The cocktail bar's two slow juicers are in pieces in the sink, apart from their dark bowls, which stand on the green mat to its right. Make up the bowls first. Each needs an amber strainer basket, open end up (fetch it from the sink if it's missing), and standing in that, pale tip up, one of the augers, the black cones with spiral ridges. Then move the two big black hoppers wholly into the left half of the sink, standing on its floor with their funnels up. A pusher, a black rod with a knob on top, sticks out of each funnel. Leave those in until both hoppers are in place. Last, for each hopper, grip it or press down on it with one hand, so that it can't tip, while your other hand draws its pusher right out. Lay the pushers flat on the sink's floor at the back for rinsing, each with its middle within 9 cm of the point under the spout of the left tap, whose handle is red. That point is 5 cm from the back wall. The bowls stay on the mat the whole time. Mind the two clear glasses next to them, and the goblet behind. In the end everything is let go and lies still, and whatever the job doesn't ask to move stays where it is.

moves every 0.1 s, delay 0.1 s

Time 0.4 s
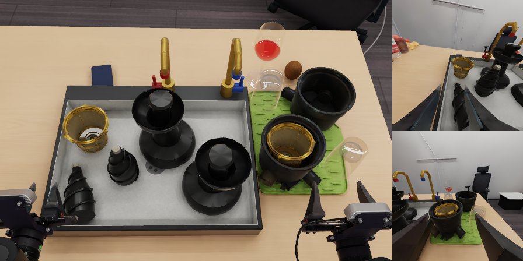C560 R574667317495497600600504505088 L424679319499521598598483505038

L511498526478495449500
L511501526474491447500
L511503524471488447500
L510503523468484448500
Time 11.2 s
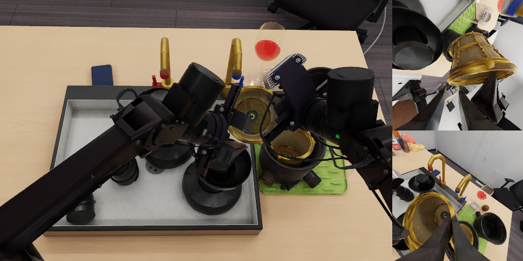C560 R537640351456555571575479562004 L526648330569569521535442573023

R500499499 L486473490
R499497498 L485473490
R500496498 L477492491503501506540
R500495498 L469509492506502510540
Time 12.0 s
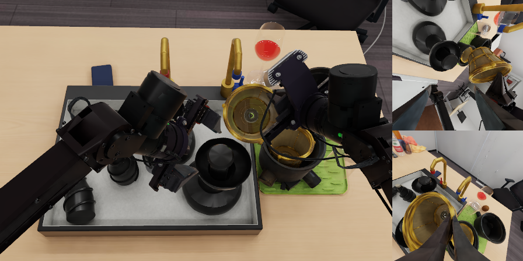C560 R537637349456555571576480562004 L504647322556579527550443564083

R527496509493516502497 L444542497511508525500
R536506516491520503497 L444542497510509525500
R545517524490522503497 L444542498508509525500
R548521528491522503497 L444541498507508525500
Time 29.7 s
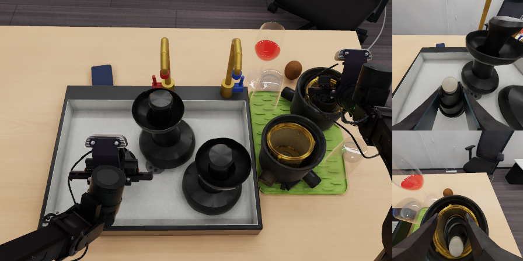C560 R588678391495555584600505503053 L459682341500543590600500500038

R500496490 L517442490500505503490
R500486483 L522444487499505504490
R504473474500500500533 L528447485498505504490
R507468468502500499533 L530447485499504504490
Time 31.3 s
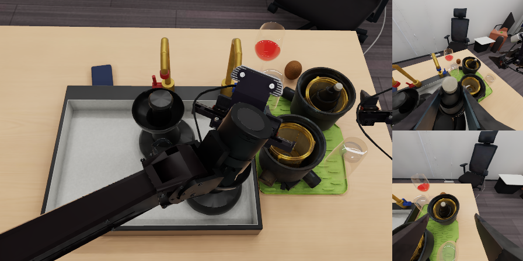C560 R602653364498540591600501502086 L531632340541538583590500456038

R500502499 L558517517503509497490
L556520516503508497490
L547520513503507498490
L539520511503507498490
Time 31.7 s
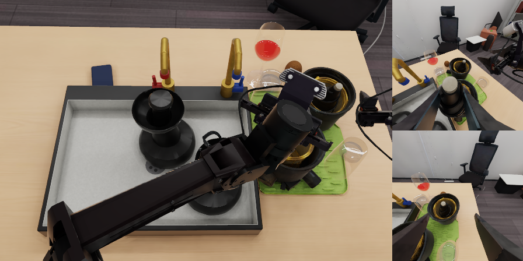C560 R602653363498541591600500502086 L553643347550538578584500446038

L524515507503505498490
L513511505503503497490
L505500504503501496490
L502494503503500497490
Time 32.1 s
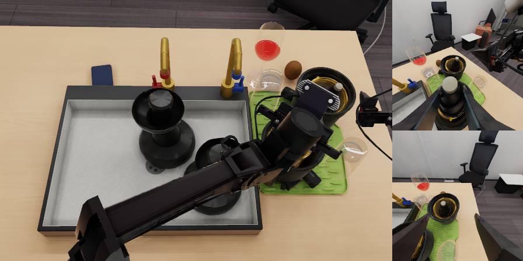C560 R602654363498541591600500502086 L562653348555538574580500440038

L500490504503499497490
L500491503502499498490
L499491503502499498490
L499492503502499498490
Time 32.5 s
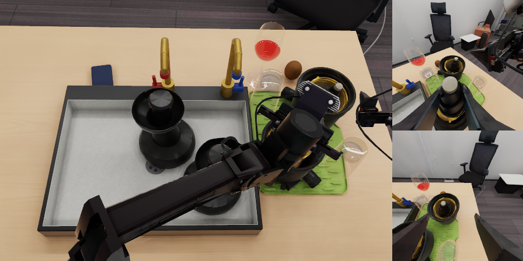C560 R602654363498541591600500502086 L562653349556537574580500440038

L499493503
L499494502
L499496501
L499497501
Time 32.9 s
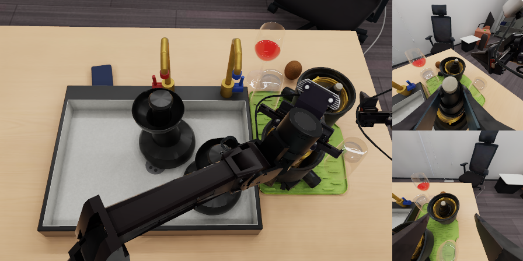C560 R602654363498541591600500502086 L562652349556536575580500440038

L499497500
L500498500
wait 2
L500509505498500502490
L500520510495500504490
L500535510494500504490
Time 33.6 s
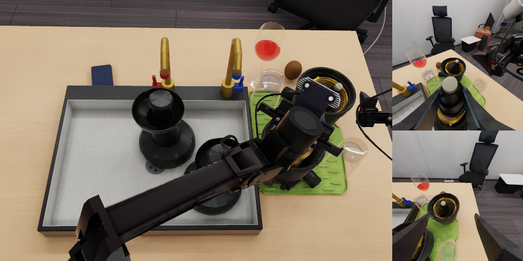C560 R602654363498541591600500502086 L562651350556535575580499441038

L501550506494501505490
L503552501496501503490
L506547497498502500490
L506539497
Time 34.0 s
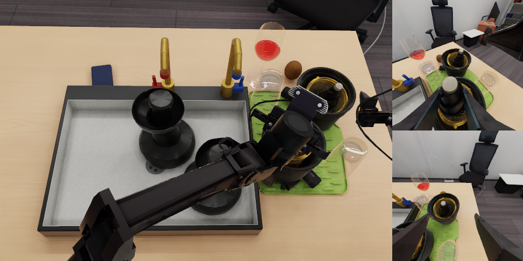C560 R602654363498541591600500502086 L561666353553542574581501441038

L506534497
L505527498
L504524497
L503516497
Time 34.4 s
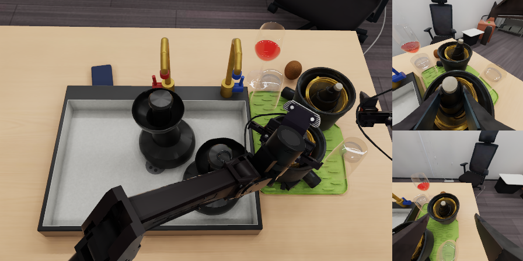C560 R602654363498541591600500502086 L561676353554541574581501441038

L503510498
L502508498
L502508498
L502508498
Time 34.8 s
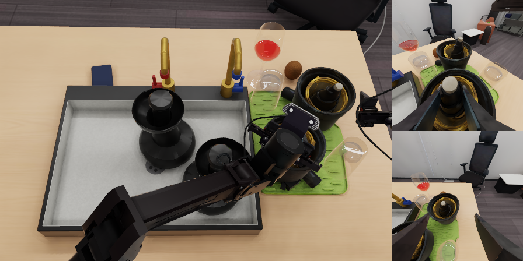C560 R602654363498541591600500502086 L562678353554540574580500441038

L502508498
L502507498
L501504499
L501502499
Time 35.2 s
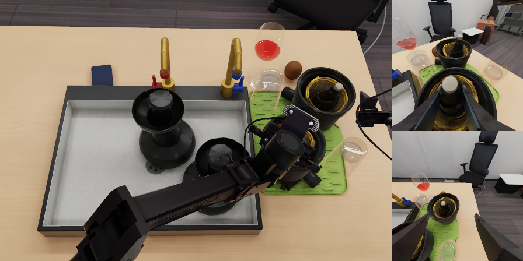C560 R602654363498541591600500502086 L562679353554541573580500440038

hold
hold
L500501500499500501518
L500501500499500501518
L500500500500500501515
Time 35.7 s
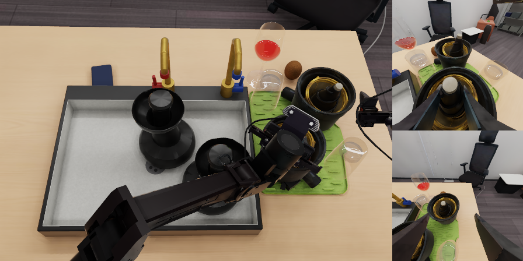C560 R602654363498541591600500502086 L562679353555541573580500440045

L498505499
L498505499
L498505499
L499503499
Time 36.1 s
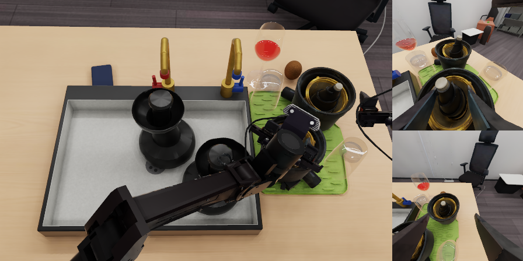C560 R602654363498541591600500502086 L563679353555541573580500440054

L499502499
hold
L494491494
L489480488500500499500
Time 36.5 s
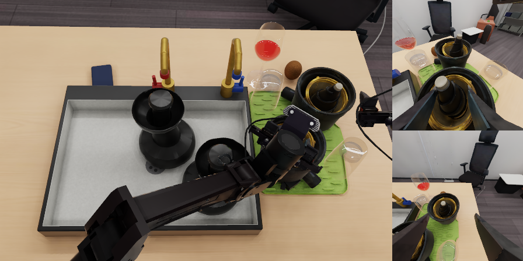C560 R602654363498541591600500502086 L562680352554542573580500440054

L485468485500502497533
L483463486500503496533
L475459490500508495520
L467456493499512494500
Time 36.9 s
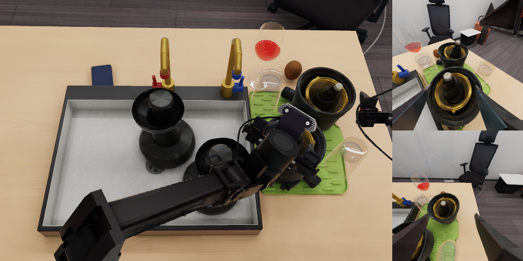C560 R602654363498541591600500502086 L556669346558541570578498437084

L455453494501514492500
L450454489504516491500
L447466481507518489500
L445474477508519488500
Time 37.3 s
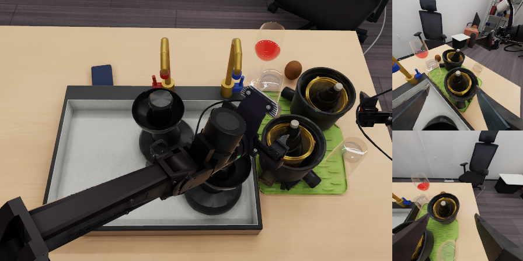C560 R602654363498541591600500502086 L537653342572535560566491426086

L443490474510517488500
L443500473512516488500
L447516473513515489500
L450525474513514490500
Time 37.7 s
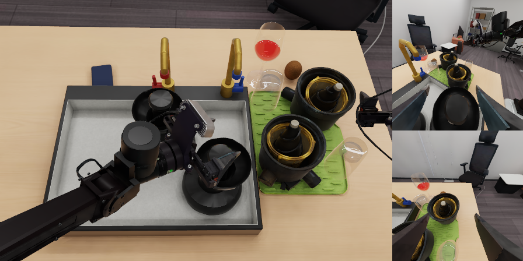C560 R602654363498541591600500502086 L514653332586519547549490414086

L456536478511512492500
L461541482510511494500
L472548489508510496500
L480554494507509497500
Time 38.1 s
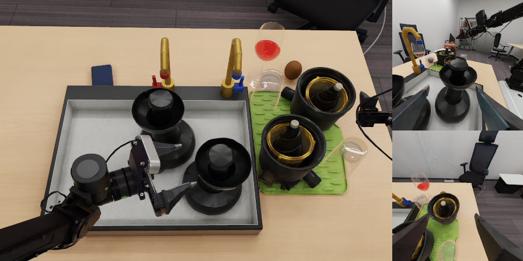C560 R602654363498541591600500502086 L497670325593508537537495407086

L495545500506508498500
L507534504505507498500
L517517506505505498500
L521508506504504498500
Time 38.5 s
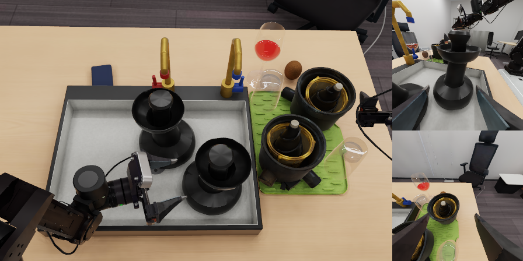C560 R602654363498541591600500502086 L496687325596505529529497404086

L514501503503502499500
L505501502
hold
hold
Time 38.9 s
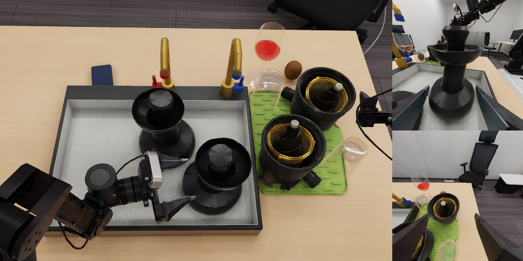C560 R602654363498541591600500502086 L500688326597503525526499403086

L500502500
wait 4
L509502501
L518502501
L526502503
L528501506
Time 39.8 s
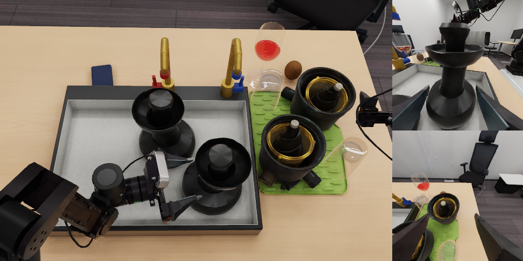C560 R602654363498541591600500502086 L505688327597503525525500403086

L526501508
L523501507
L518501506
L515501505
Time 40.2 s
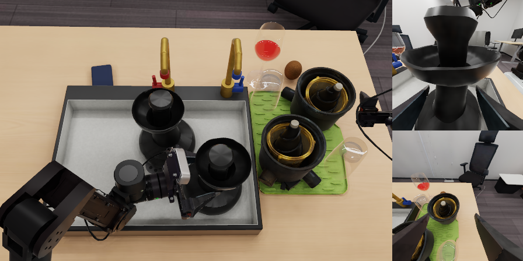C560 R602654363498541591600500502086 L515689329597503525525500403086

L508501503
L503501501
L501500500500500499460
L500499501500500499460
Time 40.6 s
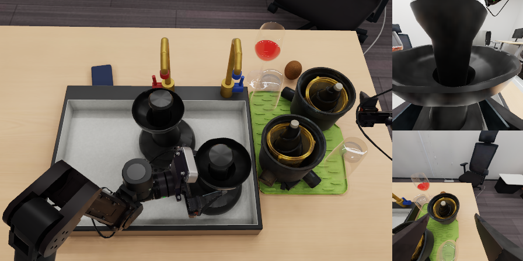C560 R602654363498541591600500502086 L518689330597504526526500403080

L500498501500500499460
L500497500500500499460
L500497500501500499460
L500498500501500499460
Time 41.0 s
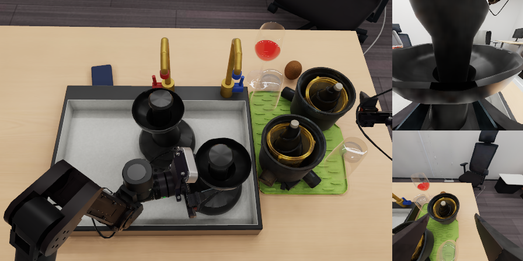C560 R602654363498541591600500502086 L518690330597504526526500403066

L500497500
L500498500
L500498500
L500498500
L500498500
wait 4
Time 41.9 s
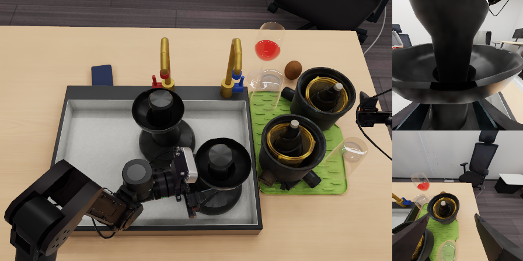C560 R602654363498541591600500502086 L517690330597503526526500403066

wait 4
R488503500501497500500 L500487500
R475506500502494499500 L500474500
R457506504506488498500 L489464498500498500490
R446504507509484498500 L479463497499496501490
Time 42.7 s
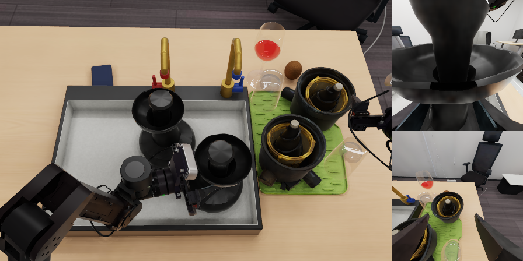C560 R596656363493540591600500508086 L517683330596503527527501404066

R437500509510481497500 L467472496498494501490
R434497509511479497500 L460479496498493501490
R433495508513479497500 L455486497498492501490
R433498507512479498500 L453488498499492501490
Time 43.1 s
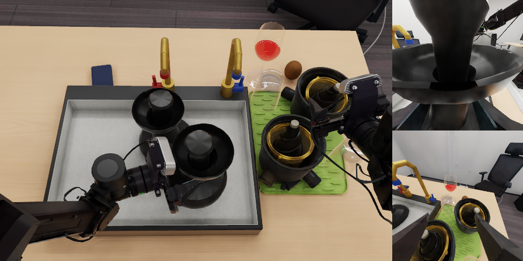C560 R572658365471530591595496532086 L504672328594503535535501406066

R433499504512480499500 L453494499499493501490
R433500502511481500500 L453497501498493501490
R433503499511483501500 L453501506498493501490
R434506496510484502500 L453503509499493501490
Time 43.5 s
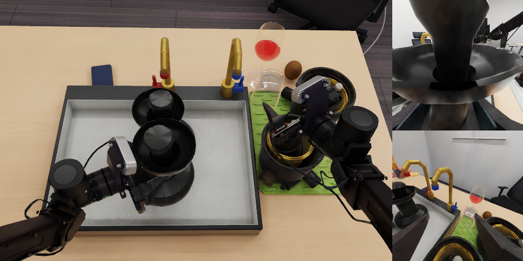C560 R545659365447519583583490555086 L485668329589503546546501411066

R437513492508487503500 L455507514499494501490
R440517490506489504500 L457508518499494500490
R445524488504493506500 L460508523499495500490
R448528486502495507500 L463507527500495500490
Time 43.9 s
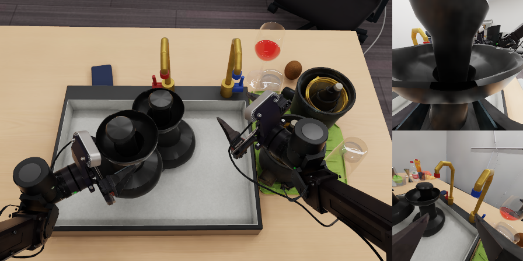C560 R520666360432511572571488569086 L467671335583504556556499417066

R454535484500497508500 L467507532501495500490
R459537484499499508500 L470509535501495500490
R467535488498500508500 L474510539500495500490
R472530492498501508500 L477510540500495500490
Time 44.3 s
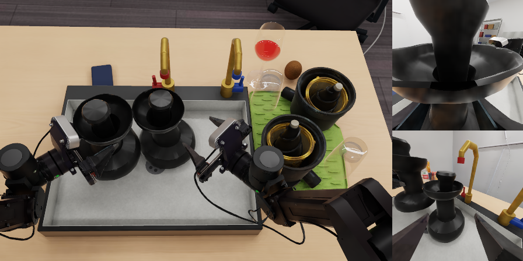C560 R501682353427508567567494574086 L453674348578504563563500422066

R480519500500500507500 L481514540500495500490
R483509507501499505500 L484517541500494500490
R491499507501499504500 L490524530500494500490
R497499503 L494528519500495500490
